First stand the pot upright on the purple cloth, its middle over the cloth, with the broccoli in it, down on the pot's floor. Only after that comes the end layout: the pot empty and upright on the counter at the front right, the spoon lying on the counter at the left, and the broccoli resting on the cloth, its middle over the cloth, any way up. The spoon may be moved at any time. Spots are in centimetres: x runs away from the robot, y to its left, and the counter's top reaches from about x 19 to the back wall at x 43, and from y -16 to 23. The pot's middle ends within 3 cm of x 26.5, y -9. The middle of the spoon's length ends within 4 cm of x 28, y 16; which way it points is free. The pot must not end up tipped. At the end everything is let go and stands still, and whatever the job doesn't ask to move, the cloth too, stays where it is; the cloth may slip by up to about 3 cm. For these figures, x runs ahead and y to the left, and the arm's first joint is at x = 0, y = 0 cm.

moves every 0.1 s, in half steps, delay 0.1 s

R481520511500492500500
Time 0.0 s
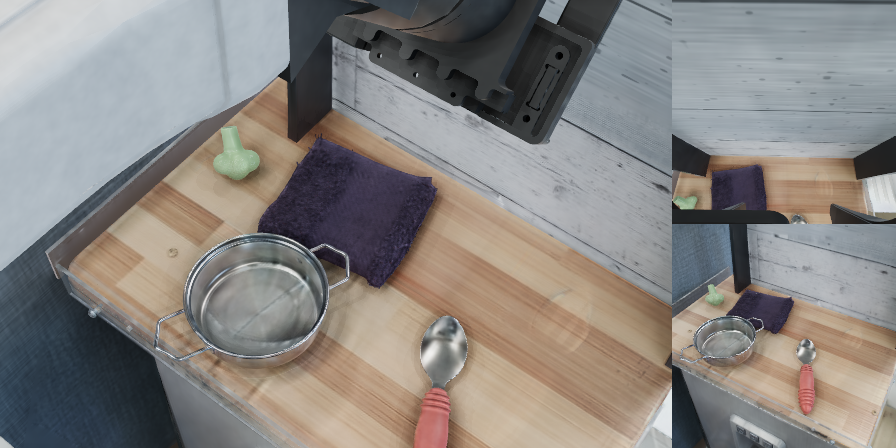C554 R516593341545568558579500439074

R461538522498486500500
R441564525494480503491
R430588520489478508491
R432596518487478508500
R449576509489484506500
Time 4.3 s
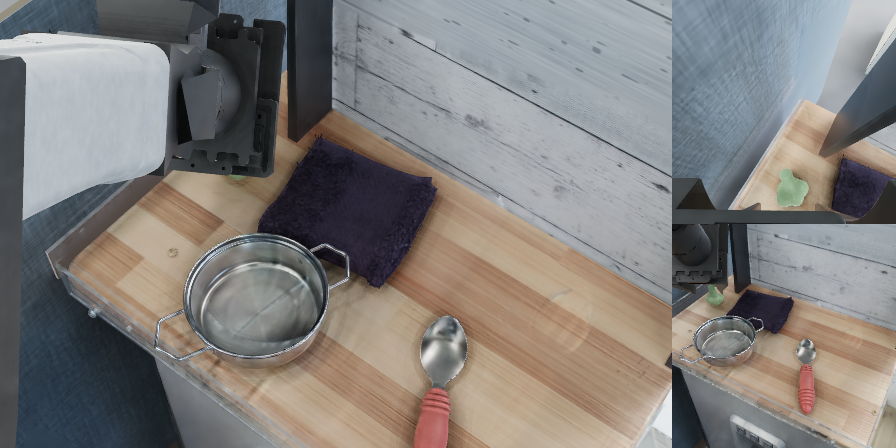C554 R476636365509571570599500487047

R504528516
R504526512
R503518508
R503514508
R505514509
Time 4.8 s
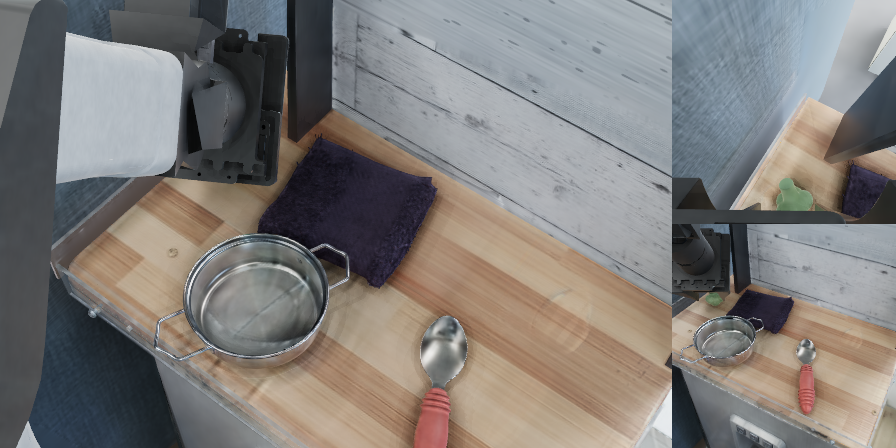C554 R476641368509572569599500487047

R505516509
R505516509
R505510507
R505504505
R505500505
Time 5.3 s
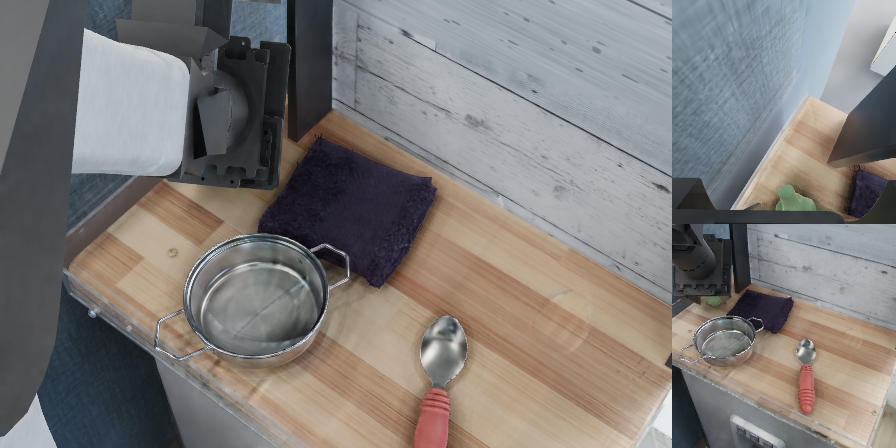C554 R477644369509572569599500487047

R505498505
R505498505
R505500503
R505498505500502500495
R505498503500502500495
R505498503500502500495
R503498504500502500495
R503498504500502500495
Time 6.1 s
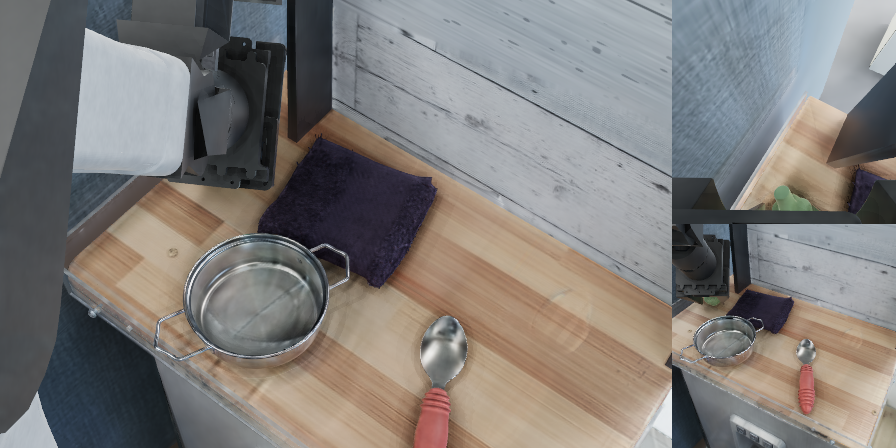C554 R477644369509572569599500486036

R503498504500500500495
R503498504500500500495
R501498504500500500495
R501498504500500500495
R500498502500500500495
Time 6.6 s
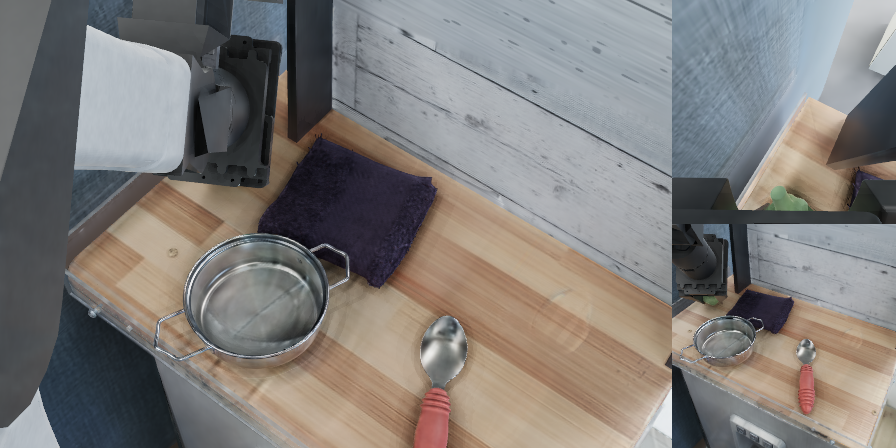C554 R477644370510572569599500486030

R502498500500500500495
R500498500500500500508
hold
hold
hold
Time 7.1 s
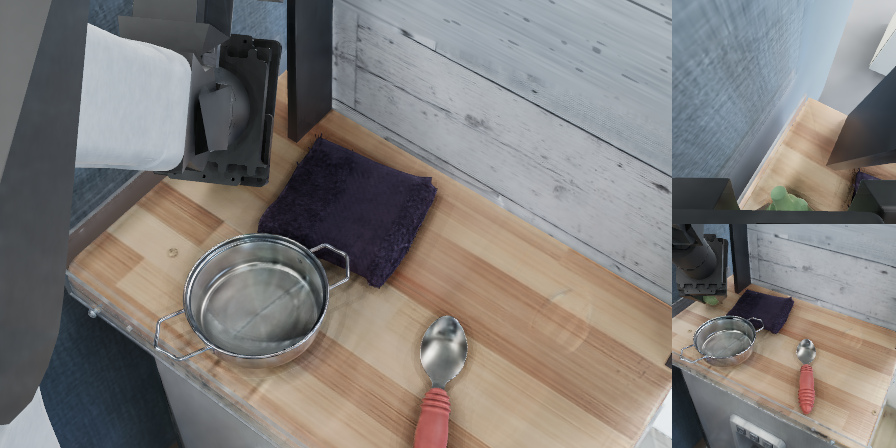C554 R477644370509572569599500486030

hold
R500476502
R503456506
R505424495
R507392489512500498500
R510392472510498499500
R518408459506500499500
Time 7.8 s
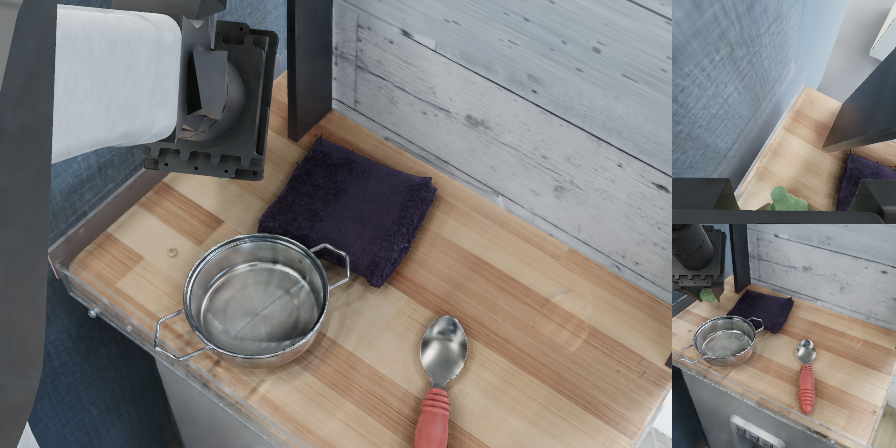C554 R476637365509577563599500486030

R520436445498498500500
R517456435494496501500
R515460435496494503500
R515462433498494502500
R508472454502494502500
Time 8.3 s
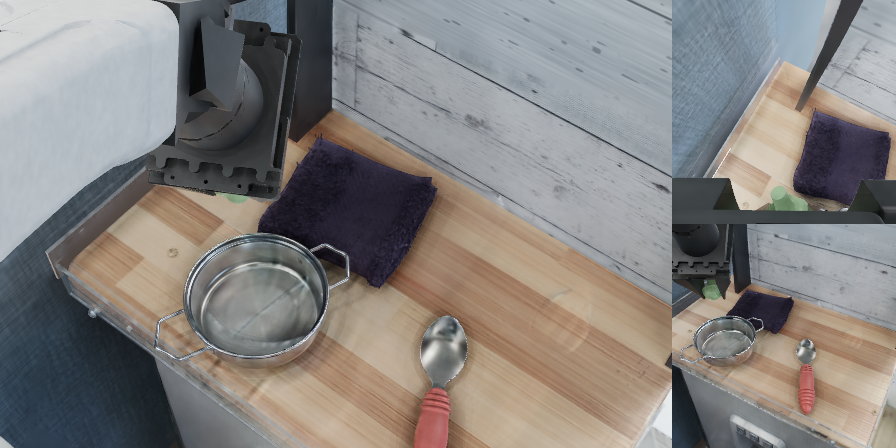C554 R481628350510583555599500483030

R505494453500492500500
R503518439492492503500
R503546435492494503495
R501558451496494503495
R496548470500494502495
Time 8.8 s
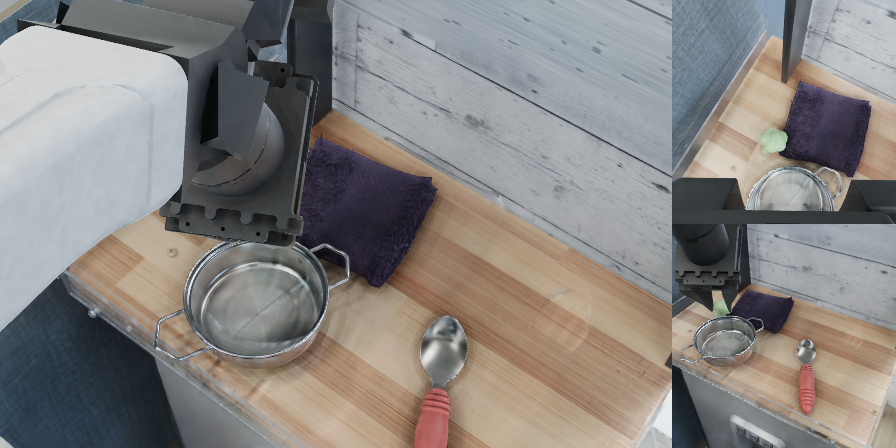C554 R483631339509585552599500483018

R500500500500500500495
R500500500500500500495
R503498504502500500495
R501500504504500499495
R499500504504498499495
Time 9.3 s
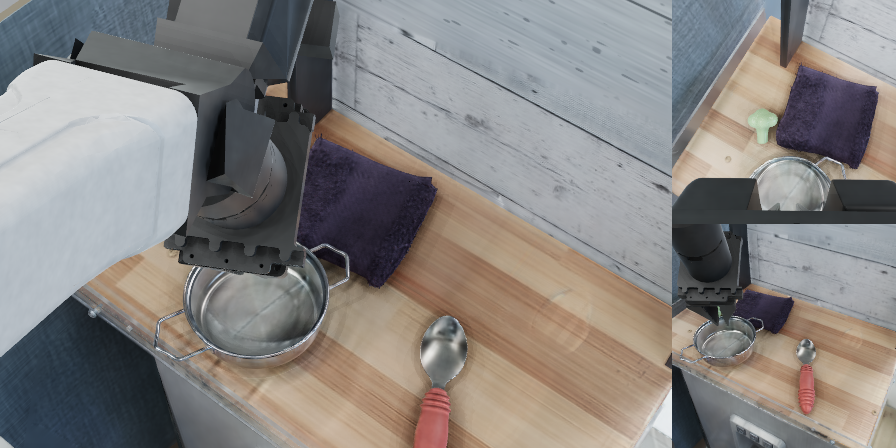C554 R483633338508586550599500483002

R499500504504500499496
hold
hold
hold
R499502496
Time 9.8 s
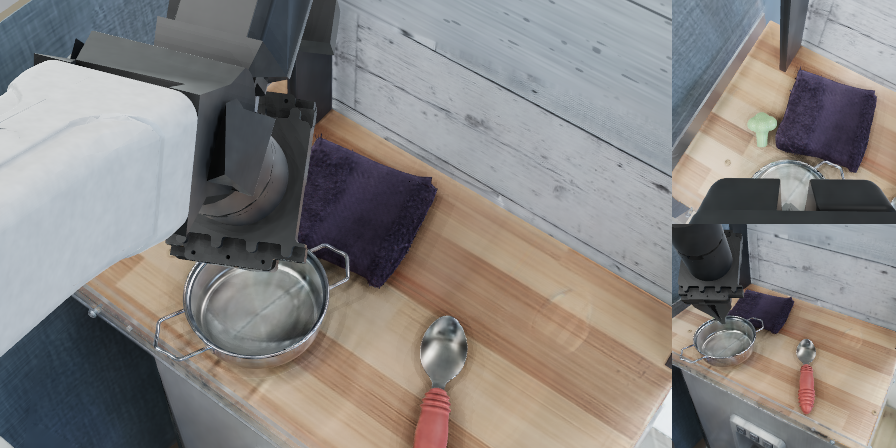C554 R484632339509585551599500483000

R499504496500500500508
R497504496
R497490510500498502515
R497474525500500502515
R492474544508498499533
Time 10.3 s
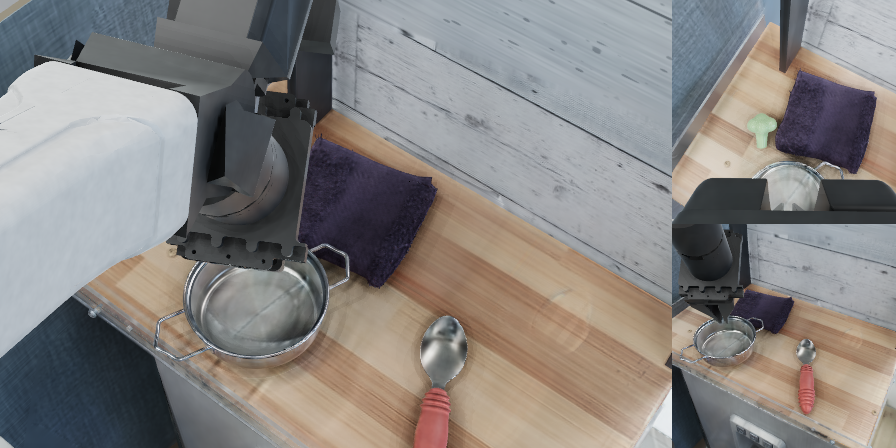C554 R484632339509586551599500483017

R488476560516498498523
R484484559518496497512
R487490548512498498500
R489494538508500499500
R493496525
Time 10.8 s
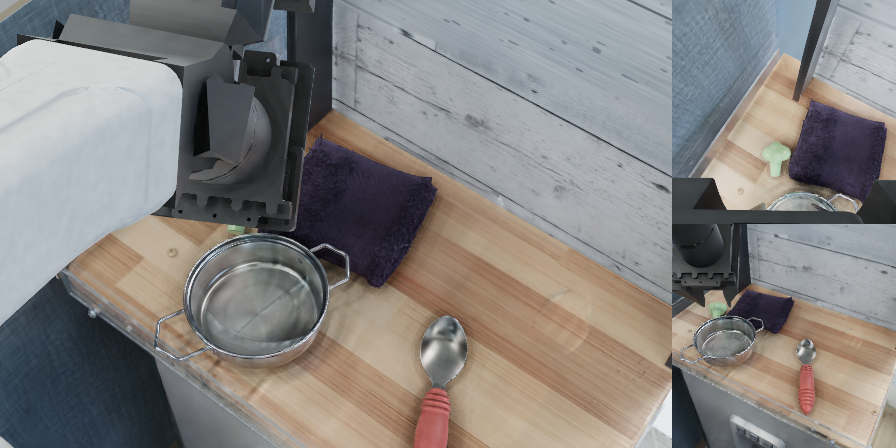C554 R481630348508580559599501486039

R495496523506500499511
R495496525506500499511
R493498523506500499505
R491504520
R491506520502498500500
